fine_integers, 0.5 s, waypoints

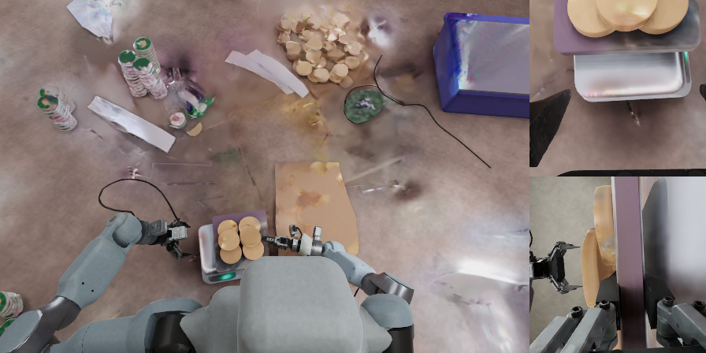R 329 42 133, 20 98 -1, 0 -1 -100, 19. L 298 303 244, 7 -51 -86, -99 -14 0, 101. Camera 23 45 1485, 40 -1 -92, -1 -100 1
32944,4244,13334,-15770,1583,-1546,1868,29813,30348,24391,20639,-17954,5683,10140

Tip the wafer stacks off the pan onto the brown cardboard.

33181,3994,13795,-15613,1619,-1646,0,29887,30629,24291,20793,-17983,5660,10140
